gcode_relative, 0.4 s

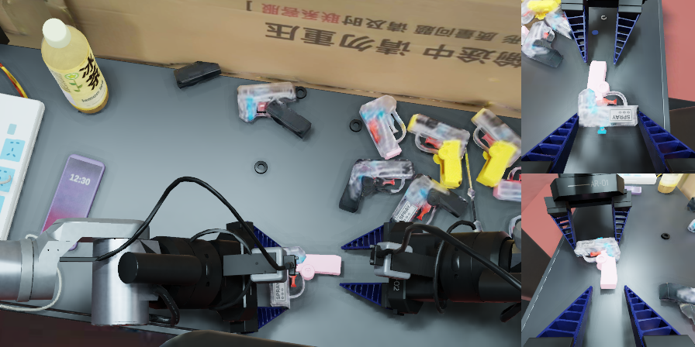R 280 -119 22, -7 82 -57, 100 8 0, 50. L 249 -27 16, 14 -69 -71, -98 -20 0, 83. Camera 144 -16 1139, 22 3 -98, 15 -99 0

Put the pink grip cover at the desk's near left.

T1 G91 G1 X-1.1 Y20.2 Z-6.2 A0.1 B0.1 C0.1 S10.4
T2 G91 G1 X0.0 Y0.0 Z0.0 A0.0 B0.0 C0.0 S66.9
